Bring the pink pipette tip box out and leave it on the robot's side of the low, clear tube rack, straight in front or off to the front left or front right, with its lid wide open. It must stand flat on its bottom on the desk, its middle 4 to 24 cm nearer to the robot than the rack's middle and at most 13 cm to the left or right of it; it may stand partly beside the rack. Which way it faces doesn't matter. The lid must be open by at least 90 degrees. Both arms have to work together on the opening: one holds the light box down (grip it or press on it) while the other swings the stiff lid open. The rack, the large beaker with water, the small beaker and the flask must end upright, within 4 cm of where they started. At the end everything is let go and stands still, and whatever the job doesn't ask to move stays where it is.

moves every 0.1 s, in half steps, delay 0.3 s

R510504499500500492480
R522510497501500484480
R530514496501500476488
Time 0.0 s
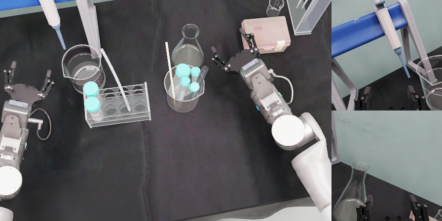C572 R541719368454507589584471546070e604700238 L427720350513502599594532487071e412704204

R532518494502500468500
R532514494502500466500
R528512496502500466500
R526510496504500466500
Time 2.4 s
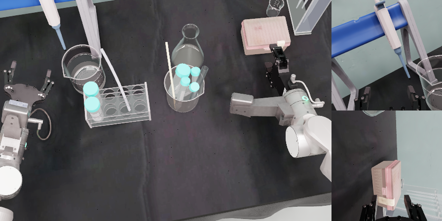C572 R570732365486539591500408539051e622683241 L427720350513502599594532487071e412704204

R506502500
hold
hold
hold
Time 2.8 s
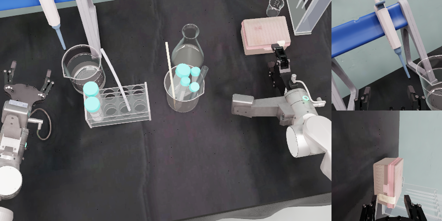C572 R572733365488539591496408539051e622682241 L427720350513502599594532487071e412704204

hold
R497508514
R494514526
R493510522
R495506518
R495508518500502500500
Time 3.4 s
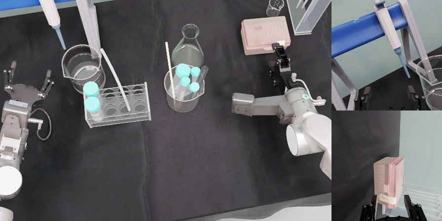C572 R572735367488539591495408539051e621683242 L427720350513502599594532487071e412704204

R495508518
R495506516
R497502516
R497502516
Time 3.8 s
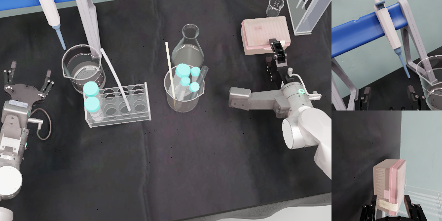C572 R571736371489539591496408539051e618685245 L427720350513502599594532487071e412704204

R495502516
R495502512
R498500506500500500460
R500500502500500500460
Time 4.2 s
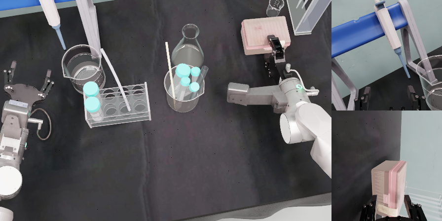C572 R571737374489539591496408539051e616686247 L427720350513502599594532487071e412704204

R498500502500500500463
R498500500500500500470
R498500500500500500470
R498500500500500500470
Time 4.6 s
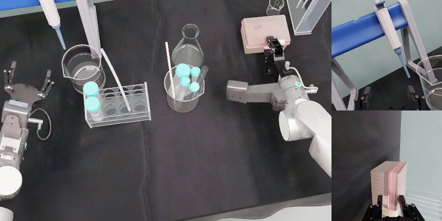C572 R571737375490539591496408539031e615686247 L427720350513502599594532487071e412704204

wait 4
R497482488 L511500481502504506467
R495462476 L521498459501506512467
R493456455 L527502446501510516479
R490462441502496500490 L532502442503512518500
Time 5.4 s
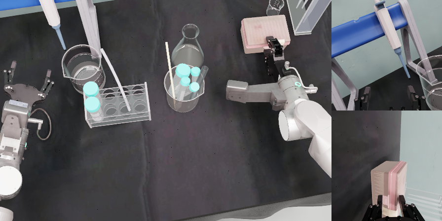C572 R570737374490539591496408539031e616686247 L428719349513502599594533487065e412703203

R486476439 L527502448503512518500
R490482437500494500490 L529504452503512520500
R488484433502490500490 L527502452503512522500
R490490437502490500490 L527504456503512518500
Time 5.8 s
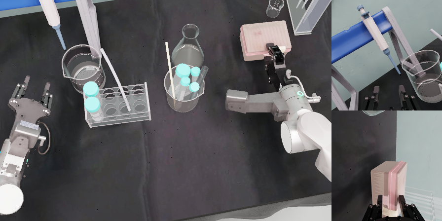C572 R568730365489539591495408539031e622682242 L433719339520502598588544482038e408700196

R490494437500488500490 L527504460503512518500
R490494431500486500490 L529504458503514522500
R492496437500488498490 L524502461503512520500
R492500437500486498490 L524504463503512518500
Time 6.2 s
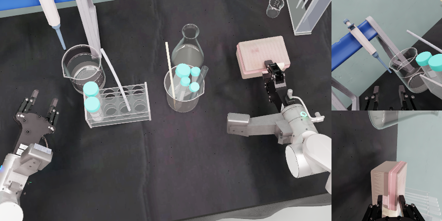C572 R565728352482539590493408539031e629676236 L438719330527503596579557476038e403696190

R490498433500484500490 L528504462503514520500
R492502439500486500490 L524504465503512518500
R488502439500484500490 L526504466503512520500
R484502431500482500490 L530504462503514522500
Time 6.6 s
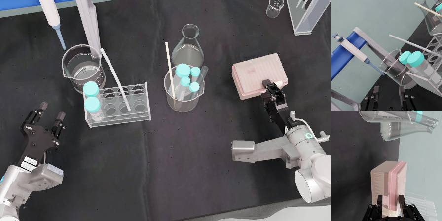C572 R563727339474539588489408538031e634668231 L443719323535505593567569471038e399691187

R488502439500484498490 L526504468503512518500
R482504441500484498490 L526506468503510518500
R474500436500482500490 L530506466503512522500
R474502442498484502490 L528504468503512518500
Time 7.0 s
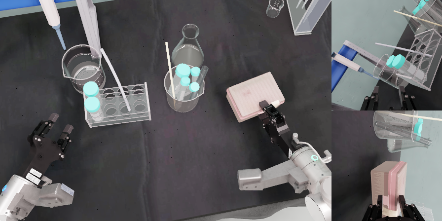C572 R560728326463539585485408536031e638658228 L448719316543508590553579468038e396686184

R467500450500484500490 L528504470503512518500
R455498449502482500490 L532508466503514522500
R459498453500484502490 L530506470503512518500
R452496461500484500490 L530506468503512518500
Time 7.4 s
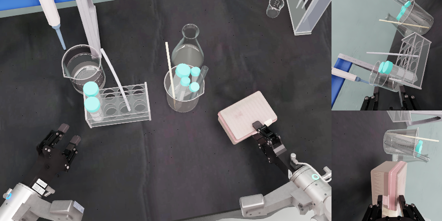C572 R555728314454540579480408534031e639653228 L454720310548512587538586467038e393681183

R442494464500482500490 L536506464503512522500
R444494470500486502490 L532506468503510518500
R443494478502486502490 L536506468503512518500
R435494478502484502490 L538510466503514522500
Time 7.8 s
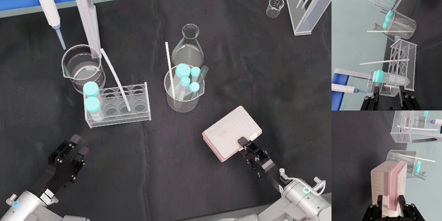C572 R546729305445540573475408531031e639653227 L460721304553518583521592466038e391677183

R439492482500488502490 L538506468501512518500
R437494484500490502490 L538508466501510516500
R431496484502488502490 L544510463503512518500
R435496486502488504490 L544512465503512518500
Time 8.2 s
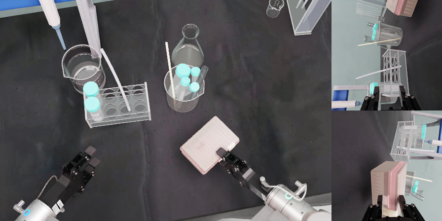C572 R534729299437540567472409529031e637660227 L467722297557524578504595468038e389674183

R437502488502492504490 L545512461503512518500
R434512490 L547514455503512518500
R437512488500498502490 L547514457501510514500
R464504494 L528508474500506506500
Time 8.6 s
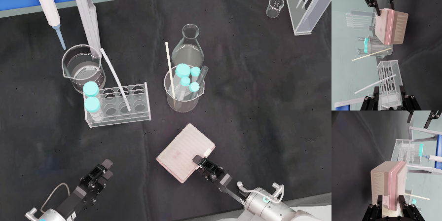C572 R521729296432540561470408526031e634670227 L475724290559531574488595470038e389673182

R478508497 L523508479
R482520495 L525516480500502502500
R481522491 L529516478
R484516495 L523512483500500502500
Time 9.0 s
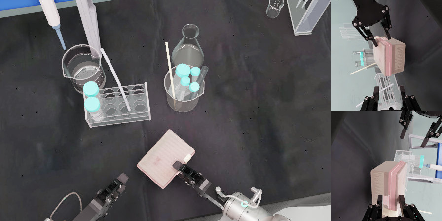C572 R511732293430540560470408526031e629680227 L482727284561535571478594473038e389674182

R488512495 L519510485
R494508500 L515510491
R498504502 L510512495
R500502502 L508514498
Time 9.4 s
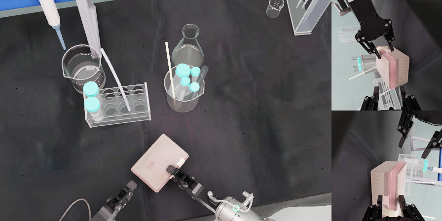C572 R507736291430539560470408526031e626684227 L486729281560536571476593473038e391677181

R500502502 L508514500
R502502502 L508514500
R502502502 L506510500
L504504500
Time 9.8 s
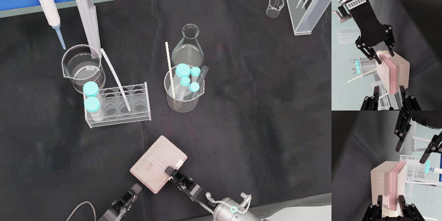C572 R507737291431540560470408526031e625685226 L489732280561536571477593473038e393680180

hold
hold
hold
R500500500500500500520
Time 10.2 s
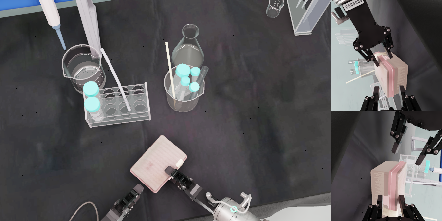C572 R507737291430539560470408526031e625685226 L490733280561536571477593473038e394681180

R500500500500500500520
R500500500500500500517
hold
hold
hold
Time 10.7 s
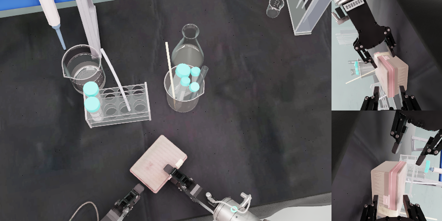C572 R507738291430539560470408526048e625685226 L490733280561536571477593473038e394681180

hold
R508500495 L502502502
R515500487 L506504504
R517500481490500503500 L508506506500502500500
R513500479480502505500 L507506508
R509500481474504506460 L505504510
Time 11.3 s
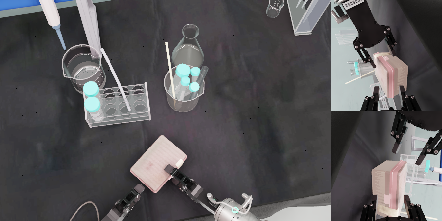C572 R508738291430539560470408526050e626684226 L490733280561536571477593473038e394682180

R503502480469504508460 L507504508
R499504482469504508464 L508504506500502500500
R495504484469504508483 L508506506
R493506486469504508500 L505506508
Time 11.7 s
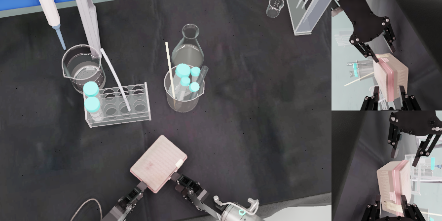C572 R510739286430546555475412541027e628681225 L492735282561536570476593473038e395684181

R491506489469504510500 L507506508
R488506493473504508500 L509504513
R490506499480504505500 L511502513
R490506499484502505500 L509500513
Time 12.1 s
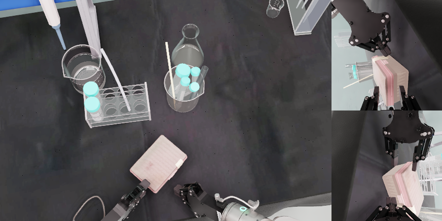C572 R509741282428553545482424562000e629681225 L493736283562536570476593473038e397687182

R494502502490502503500 L507500508
R494504506492502502500 L502500504500502500463
R490504505492502502500 L500500500500502500463
R488506507494502502500 L498498502500500500477
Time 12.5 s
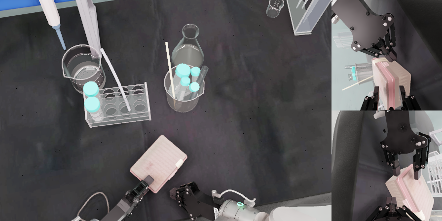C572 R507742281427556538486433573000e627683226 L495736285562536570476593473038e399689183

R492504507 L498498502500498500483
R498502504 L498498502500498500483
L500500500500500498483
hold
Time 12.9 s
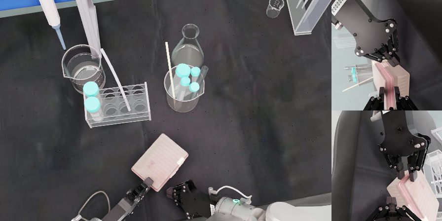C572 R505743282426557536488437576000e626685226 L495736285562536569476593473018e399690184

hold
hold
hold
R498500506498500502500
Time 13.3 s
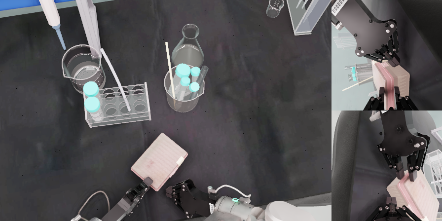C572 R505743282426557536488437577000e625685226 L495736285562536569476593473018e399690184

R493500512
R491500515
R487500517
R489500513
R492500507
R496500506
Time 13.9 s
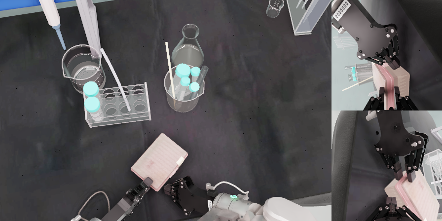C572 R504744284426557535489438577000e624686227 L495736285562536569476593473018e399690184

R496500504
R496500504
R498498504 L502500496
R498496504 L502500496
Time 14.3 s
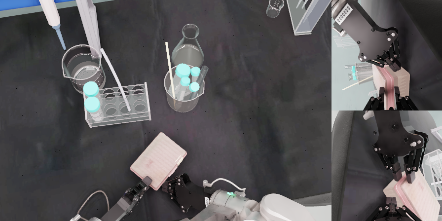C572 R503744285426558535488438577000e623688228 L495736286562536570476593473018e399690184

R498496504 L502500496
R496496506 L502500496
R496496506 L504500498
R498496504 L504500498
R500496502 L504500496
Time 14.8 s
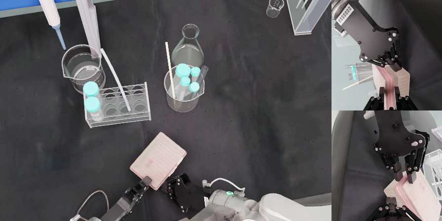C572 R502744285426558535488438578000e622688228 L495736286562536570476593473018e399690184

R500496502 L504500496
R500496502 L504500496
R500496502 L504500496
R500496504 L504500498
R498496504 L502500498
R498496504 L502496498494502494490
R498496504 L502492498489502487490
R500496502 L500486500481502479490
R502496500 L498484502476500474490
R502494498 L496484502476502474490
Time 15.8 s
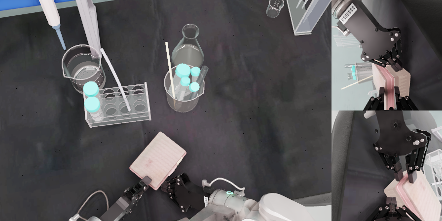C572 R502744285426558535488438578000e622688228 L495736286563536569479593471018e399689184

R502494500 L494484504478502473490
R500496500 L492486507478500473490
R500494502 L489488509476500474490
R500494502 L487488509476500474490
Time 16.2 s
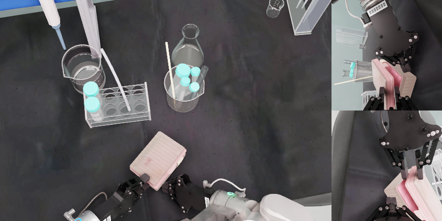C572 R503744285426558535488438578000e623688228 L494732286570534562498589454018e397688185

R498496502 L487490509478500475490
R498496502 L485492511478500475490
R498496504 L485494511476500474490
R498496504 L485494513476500474490
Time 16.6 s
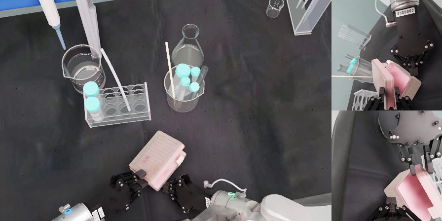C572 R503744285426558535488438578000e623688228 L493729287577529557516578439018e397688186

R498496504 L485496513476500474490
R498496504 L483498513476500474490
R498498504 L483498513475502476490
R498498504 L483500513475502476490
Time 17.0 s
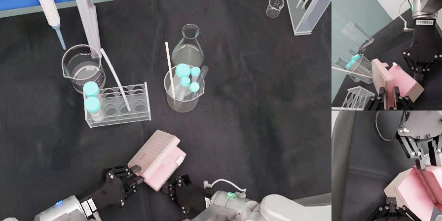C572 R503744285426558535488438578000e623688228 L491726289583521552531560426018e397688187

R498498504 L485502515476500474490
R500498506 L485504515476500474490
R500500504 L485504513474500474490
L485506511474500474490
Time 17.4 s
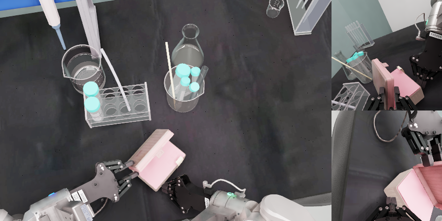C572 R503744285426557535488438577000e623688228 L488725292587513548541538417018e398690190

R500500502 L485508511476502474490
R498500504 L487510511477502477490
L489510509479500481490
L492510505483500485490
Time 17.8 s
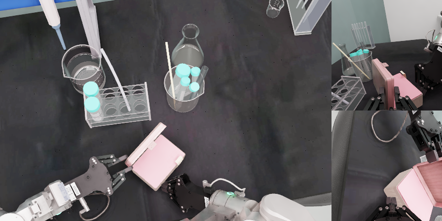C572 R502744285426557535488438577000e623688228 L485724295588503547546513412018e400692192

L494510506483502485490
L494512506481502481490
L494512506483502483490
L498510502490502493490
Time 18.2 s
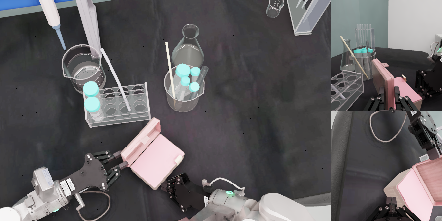C572 R502744286426557535489438577000e622688228 L482724297588495548547494412018e402695193

R498500500 L500508498
R498502500 L502508496
L502508496
L502508496
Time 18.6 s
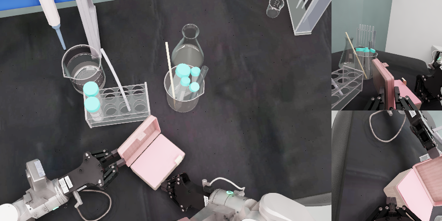C572 R502744286426557535489438577000e622688228 L481725298587490548546483413018e403696195

R500498500 L502508496
L502508496
L502508496
R504498494 L502506496
R511498489 L502506496
R517496485 L500506498498502502522
R521496483 L498504500498500500522
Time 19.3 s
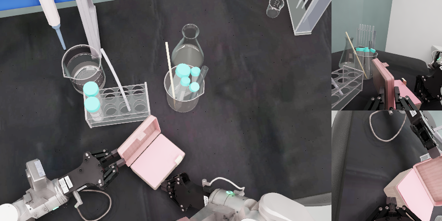C572 R502744286426557535488438577000e623688228 L481725298587491548546482413018e403696195

R521490481498498500521 L492500500500498500518
R519484479498498498521 L486498495
R515476483498498500540 L477492485
R513472485498498500531 L469488476
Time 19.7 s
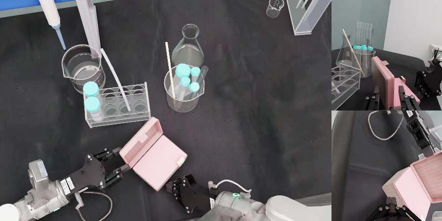C572 R506743285426557536489437577002e625685227 L482726297588492547545482412037e403696194

R507484488500500500519 L479492485
R503486490498500500526 L483482485
R505480490498498500522 L479466481
R502482492500498498513 L481470487
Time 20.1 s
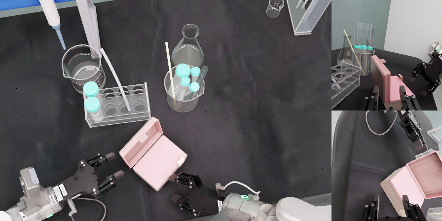C572 R509737283426557536488437577046e629680227 L478725293588492547545482413039e401693191

R502494492 L490480495
R500498492 L494482500
R500498494 L494482502
R500498494 L494482502
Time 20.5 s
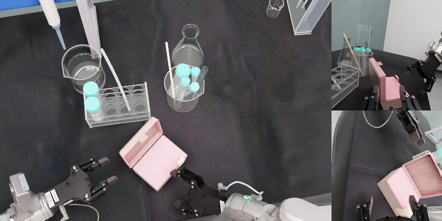C572 R509734282426557536488437576070e630678227 L476721290588492547545482413039e397689188

R500498494 L494486502
R500500492 L494492502
R500502492 L496496504
R500504494 L496496504
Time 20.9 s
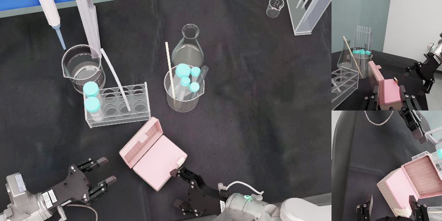C572 R509733282426557536488437576070e630677227 L475718289588492547545482412039e396687188

R500504494 L496496504
R500504494 L496496504
R500504494 L498496502
R500502496
hold
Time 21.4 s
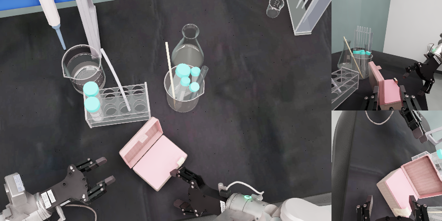C572 R509733282426557536488437576070e631677227 L475718289588492547545482413039e396687187

hold
hold
hold
hold
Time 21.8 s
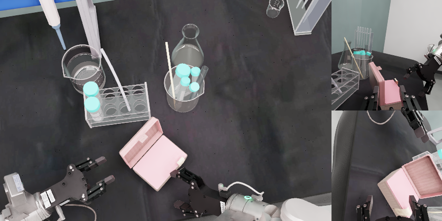C572 R509733282426557535488437577070e631677227 L474717289588492547545482413039e395687187

hold
hold
hold
hold
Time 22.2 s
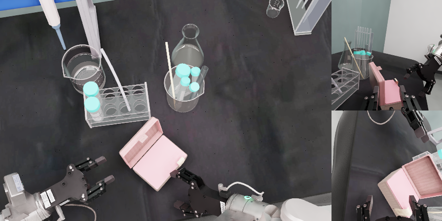C572 R509733282426557535488437577070e631677227 L474717289588492547545482413039e395686187

hold
hold
hold
hold
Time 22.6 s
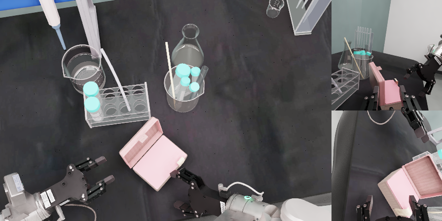C572 R509733282426557535488437577070e631677227 L474717289588492547545482413039e395686187

done
